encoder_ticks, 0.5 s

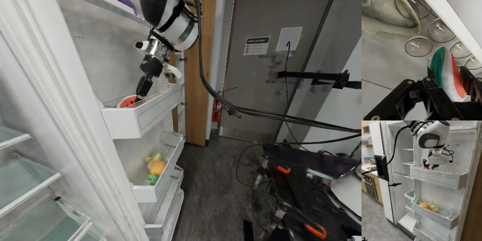R joints -3 23 -1 -96 40 133 -75, 741 34 392, 33 44 -84, -73 68 6, 40. Camera 412 369 521, 35 -82 -45, -92 -38 -3
2011,2310,2036,952,2507,3558,1198,40

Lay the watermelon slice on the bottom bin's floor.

1974,2199,2096,814,2729,3709,962,0
